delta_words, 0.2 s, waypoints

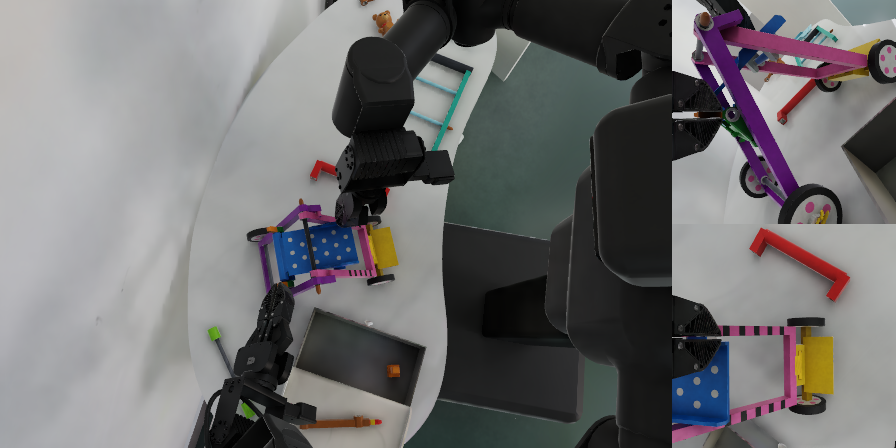R 15 769 197, -20 98 -7, 20 -3 -98, 4. L -96 781 70, 13 44 89, -80 57 -16, 7. Camera 963, 0 97 24, 100 0 0

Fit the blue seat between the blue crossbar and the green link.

R down 1 tipaway 0 open 12 L right 1 down 1 tipaway 0 close 7
